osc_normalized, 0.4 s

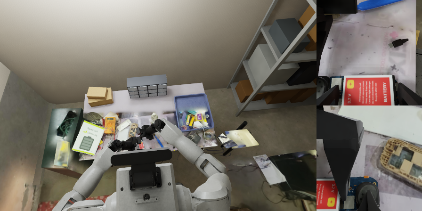R 466 65 25, -11 71 -70, 99 16 1, 0. L 404 70 19, 13 -70 -70, -99 -16 -1, 65. Camera 16 -48 1325, 47 -3 -88, -10 -99 -2

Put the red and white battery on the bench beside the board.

[0.001, 0.002, 0.004, 0.000, 0.000, 0.000, 1.00, 0.010, -0.001, 0.004, -0.005, -0.008, 0.001, -0.02]
